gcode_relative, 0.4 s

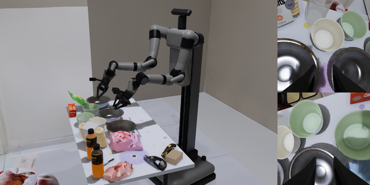R 656 -133 155, 57 9 -82, -32 -89 -32, 26. L 654 100 159, 62 -34 -71, -16 -94 31, 26. Base. Camera 1420 1481 828, -53 -78 -34, -83 56 0

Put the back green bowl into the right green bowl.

T1 G91 G1 X0.0 Y0.0 Z0.0 A0.0 B0.0 C0.0 S26.5
T2 G91 G1 X0.0 Y0.0 Z0.0 A0.0 B0.0 C0.0 S25.8
M100 (base) 18.1 -8.7 0.6
